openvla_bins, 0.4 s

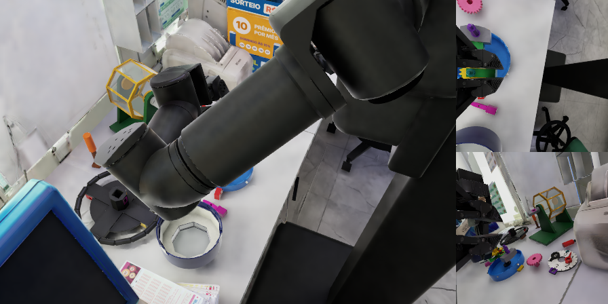R 88 -154 1010, -89 47 0, 40 76 52, 24. L 26 36 971, 32 68 66, -29 74 -61, 16. Camera 847, 0 -64 -77

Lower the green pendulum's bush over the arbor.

128 128 128 128 128 128 59 128 128 128 128 128 128 0
